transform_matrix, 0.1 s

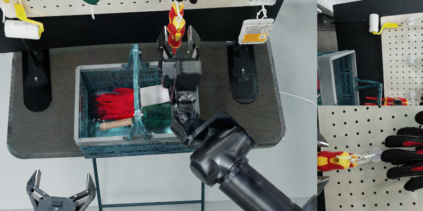R 649 -58 313, 100 1 0, 1 -100 -6, 47. L 397 206 172, 99 -11 -4, -11 -99 -6, 107. Camera 142 7 1190, 36 -2 -93, -5 -100 0
right matrix: 0.001 0.009 1.000 0.649 -0.056 -0.998 0.009 -0.058 0.998 -0.056 0.000 0.313; gripper: 0.047
left matrix: 0.036 -0.113 0.993 0.397 -0.062 -0.992 -0.111 0.206 0.997 -0.057 -0.042 0.172; gripper: 0.107

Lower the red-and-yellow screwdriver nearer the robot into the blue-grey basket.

right matrix: 0.000 0.008 1.000 0.651 -0.063 -0.998 0.008 -0.057 0.998 -0.063 0.000 0.314; gripper: 0.015
